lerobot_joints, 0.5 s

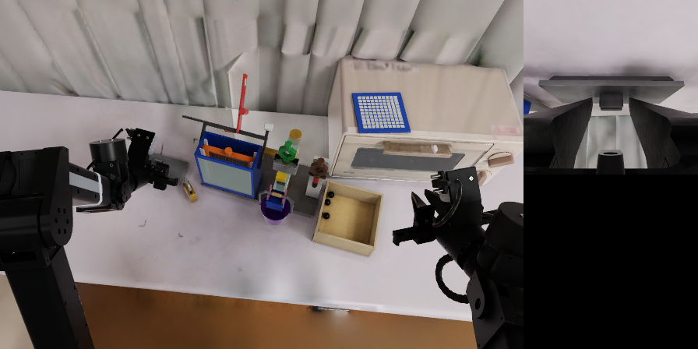R joints -14 58 34 -8 -25 -14, 328 -244 252, 83 24 -50, -27 96 0, 22. L joints 7 126 59 22 16 17, 485 277 25, 69 -17 -71, 23 97 0, 40. Camera 38 2 822, 48 3 -87, 6 -100 0
{"right_j1.pos": -13.8, "right_j2.pos": 57.8, "right_j3.pos": 34.0, "right_j4.pos": -8.0, "right_j5.pos": -25.5, "right_j6.pos": -14.3, "right_grip.pos": 26, "left_j1.pos": 6.7, "left_j2.pos": 126.1, "left_j3.pos": 59.0, "left_j4.pos": 22.5, "left_j5.pos": 15.9, "left_j6.pos": 17.1, "left_grip.pos": 47}

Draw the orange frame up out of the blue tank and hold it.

{"right_j1.pos": -13.8, "right_j2.pos": 57.8, "right_j3.pos": 34.0, "right_j4.pos": -8.0, "right_j5.pos": -25.5, "right_j6.pos": -14.3, "right_grip.pos": 26, "left_j1.pos": 6.6, "left_j2.pos": 117.7, "left_j3.pos": 53.3, "left_j4.pos": 18.7, "left_j5.pos": 15.1, "left_j6.pos": 19.2, "left_grip.pos": 36}
